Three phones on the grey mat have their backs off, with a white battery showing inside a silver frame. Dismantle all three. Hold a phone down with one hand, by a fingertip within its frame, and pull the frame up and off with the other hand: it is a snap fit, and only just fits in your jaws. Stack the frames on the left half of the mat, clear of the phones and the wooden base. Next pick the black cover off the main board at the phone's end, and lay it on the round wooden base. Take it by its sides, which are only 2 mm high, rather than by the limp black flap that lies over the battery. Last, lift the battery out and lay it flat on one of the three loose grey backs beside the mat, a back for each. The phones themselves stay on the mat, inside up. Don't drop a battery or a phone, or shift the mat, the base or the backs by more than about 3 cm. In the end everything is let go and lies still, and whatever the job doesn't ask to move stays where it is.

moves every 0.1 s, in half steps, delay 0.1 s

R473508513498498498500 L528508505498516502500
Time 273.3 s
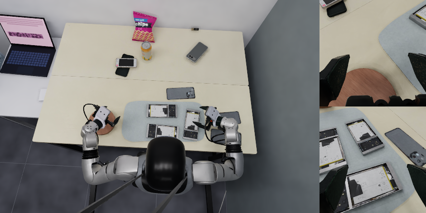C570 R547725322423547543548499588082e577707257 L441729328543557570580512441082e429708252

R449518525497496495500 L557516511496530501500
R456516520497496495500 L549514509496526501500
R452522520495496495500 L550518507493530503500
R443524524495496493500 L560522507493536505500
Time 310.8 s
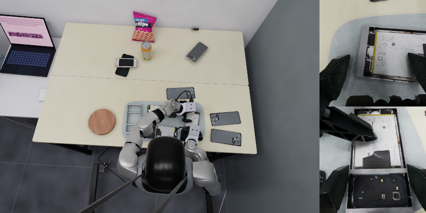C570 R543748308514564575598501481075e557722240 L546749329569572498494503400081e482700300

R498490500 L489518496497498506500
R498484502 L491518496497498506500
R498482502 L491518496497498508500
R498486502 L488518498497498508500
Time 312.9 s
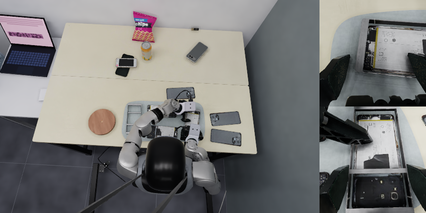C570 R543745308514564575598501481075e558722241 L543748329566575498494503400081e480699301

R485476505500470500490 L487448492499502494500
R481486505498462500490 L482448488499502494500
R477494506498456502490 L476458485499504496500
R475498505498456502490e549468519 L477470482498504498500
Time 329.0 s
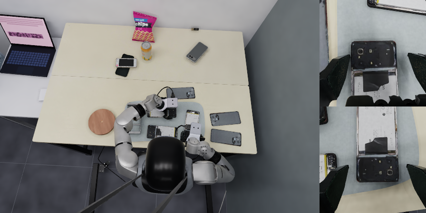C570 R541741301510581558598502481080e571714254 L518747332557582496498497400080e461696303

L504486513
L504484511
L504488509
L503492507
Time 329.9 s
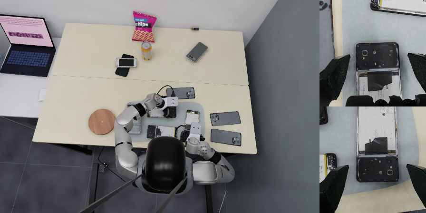C570 R541742301510581558598502481080e571714254 L519745334558582498497500400080e461695304

hold
hold
L500506500500498500488
L500512500500498500488
L500512500498498500493
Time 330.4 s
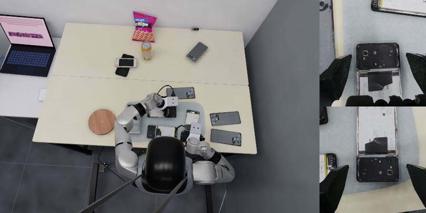C570 R541742301510581558598502481080e571714254 L519745334558582499497500400070e461695304

L498516498
L496520497498498500500
L496518497
L496512497
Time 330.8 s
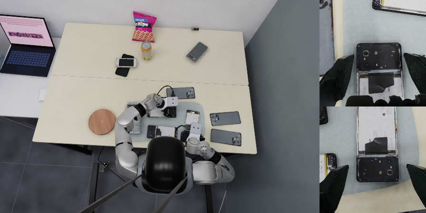C570 R541742301510581558598502481080e571714254 L519747334558581499498499400069e462696303

L498508498
L499508496
L497508495
L497508495
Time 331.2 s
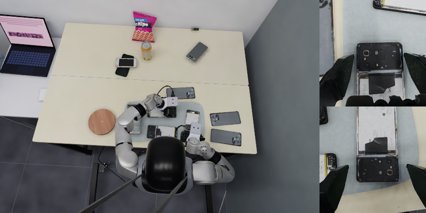C570 R541742301510581558598502481080e571714254 L519747334558581499499500400069e462696303

L499506496
L498504498
L498504498
L498504498
hold
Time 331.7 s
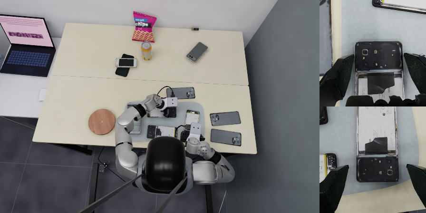C570 R541742301510581558598502481080e571714254 L518748334558581498499499400069e462697303

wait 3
L500502500
L500506500
L500510500
L500508502
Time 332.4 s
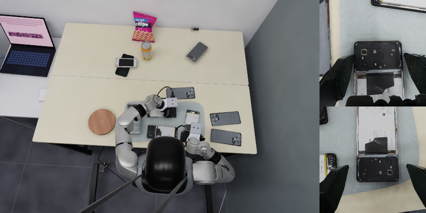C570 R541742301510581558598502481080e571714254 L519749333558581498498499400069e462697303

L500504502
hold
hold
hold
L498502500500498502483
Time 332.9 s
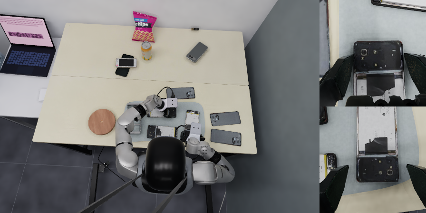C570 R541742301510581558598502481080e571714254 L519749334558581498498499400069e462697303

L498502500500498502483
L498502500500498502488
L498502500500498500488
L498502500500500500488
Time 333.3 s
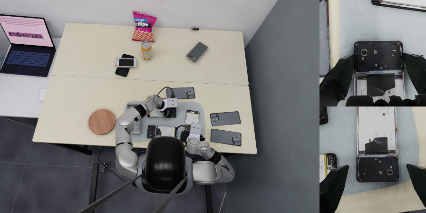C570 R541742301510581558598502481080e571714254 L519749334558581499498500400066e462697303

hold
hold
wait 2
L492484499500498500490
L486466499
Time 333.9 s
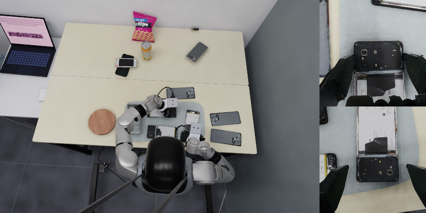C570 R541742301510581558598502481080e571714254 L518749334558582499499500400066e460696303

L465460493498494500490
L453456491501494496490
L439456491501490494490
L444462484501492494490
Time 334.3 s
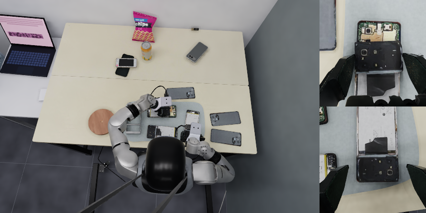C570 R541742301510581558598502481080e571714254 L508745334555583502505499400066e453694301

L444462484501492492490
L443460487501494492490
L469468492501498492490
L471468493501498492490
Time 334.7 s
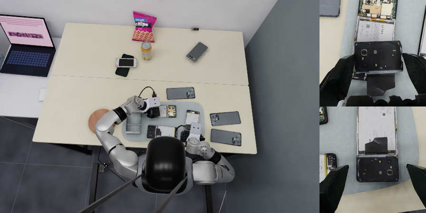C570 R541742301510581558598502481080e571714254 L494742332554584506512499401066e441690296

L457470492503494492490
L432468496503488494490
L467472494503496492490
L466476496503496492490e475496471
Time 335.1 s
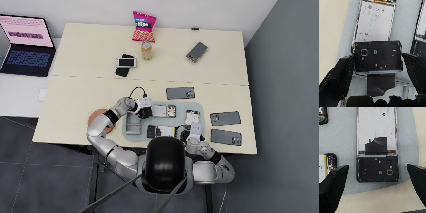C570 R541742301510581558598502481080e571714254 L483739330554583509519499402066e433687290

L452480495503494494490e472496464
L429480497505490497490
L458478505509496496490
L457482504507496495490
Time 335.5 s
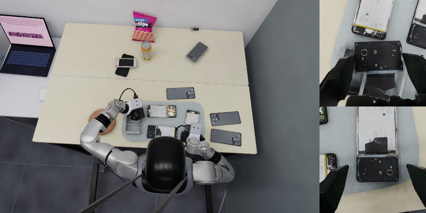C570 R541742301510581558598502481080e571714254 L474738328555583511523497403066e429686284

L445484502505492495490
L423486500505488497490
L455484504505492495490
L455484504507494495490
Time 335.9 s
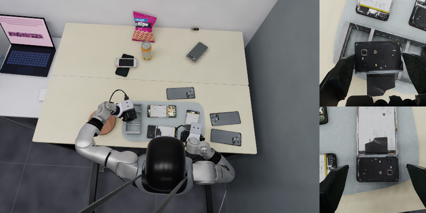C570 R541742301510581558598502481080e571714254 L462738327554583514529498404066e426683279

L440486503505490497490
L421488500505488497490
L448486505507492497490
L446490504507490497490
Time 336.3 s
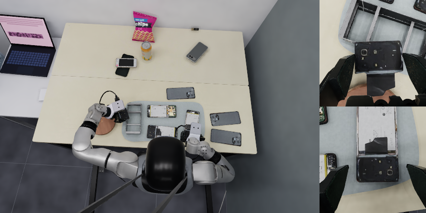C570 R541742301510581558598502481080e571714254 L452738325554583516533497406066e425682276

L438496503505490497490
L423500500505486497490
L442496504507490497490
L458506505507492497490
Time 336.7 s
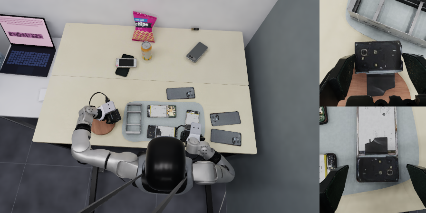C570 R541742301510581558598502481080e571714254 L440739324553582521539498408066e424683274

L464512506504494499490
L461516503504494499490
L463512501504494501490
L470510498
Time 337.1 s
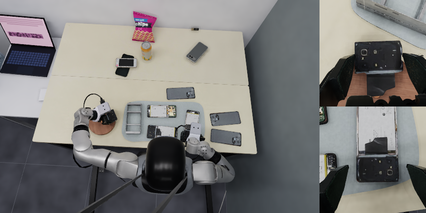C570 R541742301510581558598502481080e571714254 L435742325553581523542498409066e425686275

L478504500
L486508501
L490510500
L492514501
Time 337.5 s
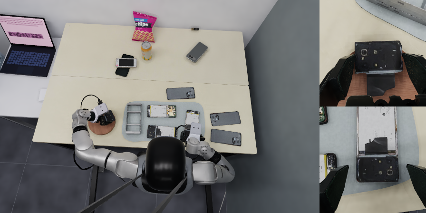C570 R541742301510581558598502481080e571714254 L434744325553581524542499409066e425688276

L492514499
L490514500500496500490
L492508499
L492502499
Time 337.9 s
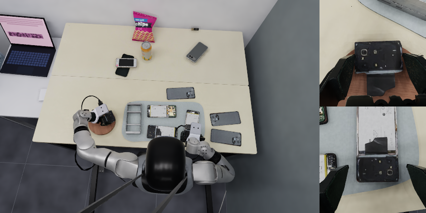C570 R541742301510581558598502481080e571714254 L433747325554581524543499410066e426690277

L492498499
L494496499
L494496501
L494496501
L494496499
L496498499
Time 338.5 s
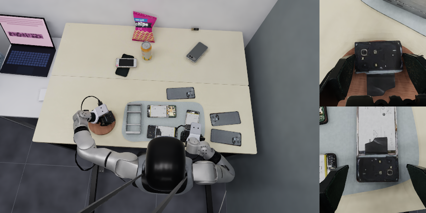C570 R541742301510581558598502481080e571714254 L433747325553581524543499410066e426691277

hold
hold
hold
R500506500500500500488 L496498499
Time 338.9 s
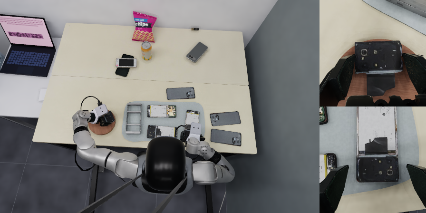C570 R541742301510581558598502481080e571714253 L433747324553581524543499410066e426690276

R500512498500500500488 L494498499
R502514498502500498493 L492498499
R500516500 L494500499
R500516502 L494500497
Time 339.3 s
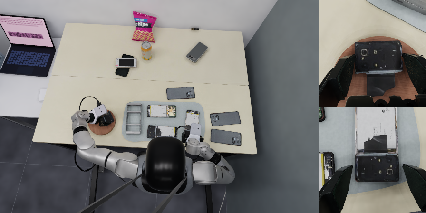C570 R542744301510581558598502481069e571715252 L431747324552582525544499410066e426691276

R500516502 L496500497
R498510500
R498506500
Re505496505 L504502501
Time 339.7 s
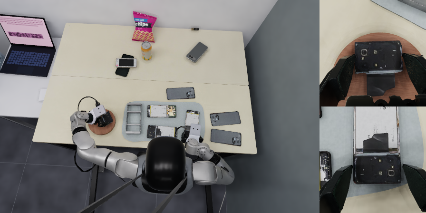C570 R542745301510581558598501481069e570715251 L430746323552582525544499410066e426691276

Re505494505 L504502501
hold
hold
hold
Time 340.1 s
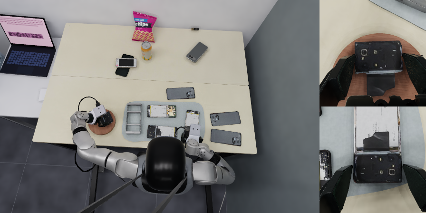C570 R542746301510581558598501481069e571714251 L431747324553581525544499410066e426691276

hold
hold
R502502500
R502506500
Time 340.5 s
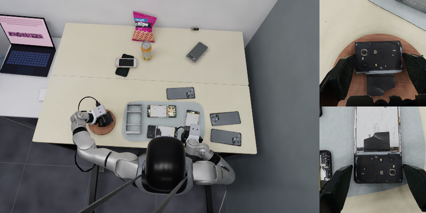C570 R541746301510581558598502481069e571714251 L431747324553581525544499410066e426691276

R502508500
R502508498
R500504498
hold
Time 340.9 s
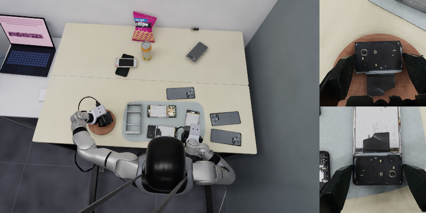C570 R542747301510580558598501481069e571714251 L431747324553581525544499410066e426691276

hold
hold
R498502498498500502483
R498502498498500500483
R498502498498500500488
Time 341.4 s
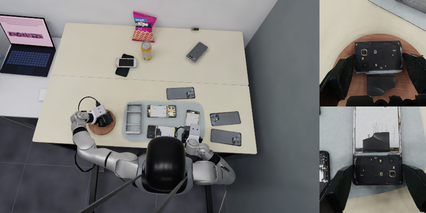C570 R542747301510581558598501481066e571714251 L431747324553581525544499410066e426691276

R500500500500500500488
R500500500500498500488
hold
hold
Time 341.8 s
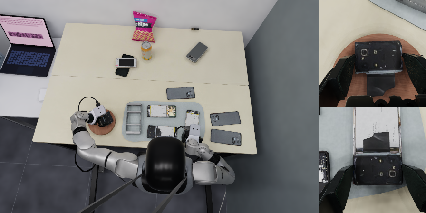C570 R542747301510581558598501481066e571715251 L431747324553581525544499410066e426691276

hold
hold
R500484502500498500490 L500500500500500500517
R497470504500494500490 L500500500500500500517
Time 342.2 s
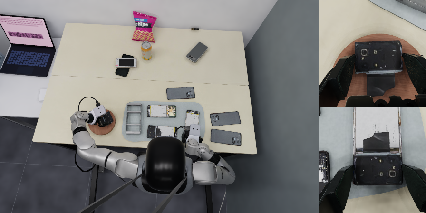C570 R542747301510581558598501482066e571714252 L431747324553581525544499410067e426691276

R489468514500480502490 L506482499500502500512
R479476525500466502490 L513466496500504500500
R476488530500458502490 L530462491500508500500
R476496528500458502490 L549474489500512500500
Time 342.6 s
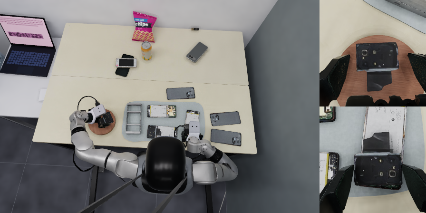C570 R539742305499581559600501500066e574711257 L432742323552582524542500409081e425687274

R478498529500458502490 L560480485500516498500
R478496531500458502490 L560484485498516498500
R478496532500458500490 L558484482498514500500
R478498531500458500490 L556484484498514500500
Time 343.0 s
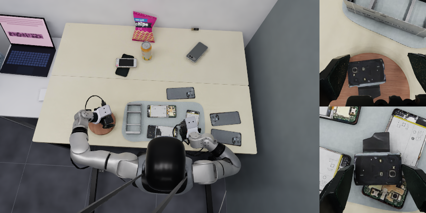C570 R536742309485581557597502523066e575707262 L440739321555581520535500406081e424682272

R480500531500458500490 L558486484500516500500
R484500534500458498490 L558488484500516500500
R483498536500458498490 L556490484500516502500
R483498536502460498490 L554494484502516502500
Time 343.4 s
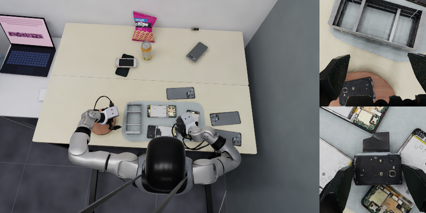C570 R531742314469581550587503549066e575704269 L450737318557581515528499404081e423678270

R485498536502460498490 L556496484502516502500
R485498536502460498490 L554496484502516502500
R487496538505458497490 L555496486502516502500
R487496538504458499490 L555498486504516503500
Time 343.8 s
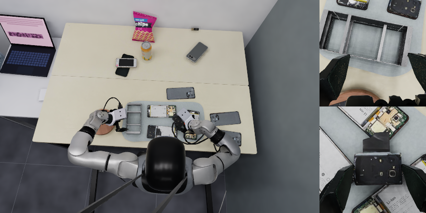C570 R527742319457582539571504570066e574701275 L459736315558581510520498402081e424677271

R484494540504458499490 L557498486504518503500
R482494541504460499490 L556500484502518502500
R482494541506458499490 L555500486502518502500
R478492541506458501490 L555500486504516503500
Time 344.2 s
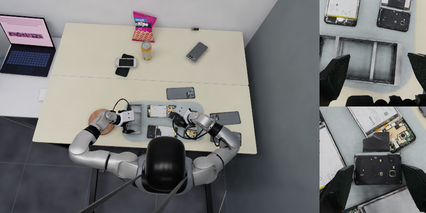C570 R523743324448582524548505588066e572696282 L470736311559581504510498400081e424679273

R482492541506458501490 L555500486504516503500
R480490541506456501490 L556502484504516503500
R482492543506456501490 L554508485504516503500
R480492543506456501490 L552516485504518503500
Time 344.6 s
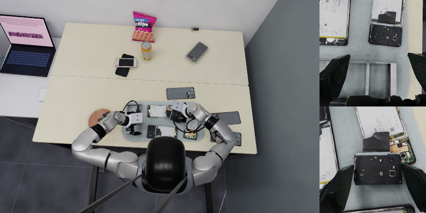C570 R519743329442581508522506597066e567694288 L480737309559580499501498400081e425683276

R489498539506466499490 L541522487503516505500e512540523
R496500532508476499490 L533526488501512504500e513538519
R499500526508484499490 L525518496506508503500
R496492524508490501490 L516508501506506503500
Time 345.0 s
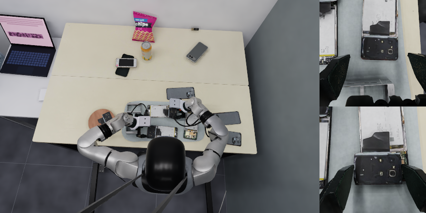C570 R518746333441581498505506600066e561695292 L487741306559581494494497400081e427689280

R496490520506494501490 L514508499506506503500
R497490518506498501490 L513510496504506503500
R495492515506498501490 L515512495504508501500
R495494513506500501490 L513512496504508501500
